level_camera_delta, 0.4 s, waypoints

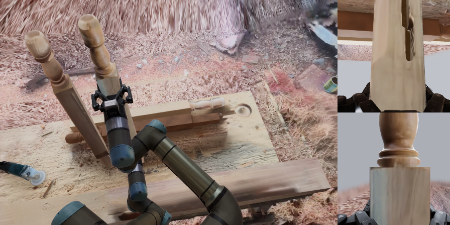R -260 784 657, -23 -6 97, 97 1 23, 76. L -259 1244 652, -23 25 94, -97 0 -24, 77. Camera 1483, -4 83 55, 100 5 0

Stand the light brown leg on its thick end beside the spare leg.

R501506503500500500460 L500504501500500500460
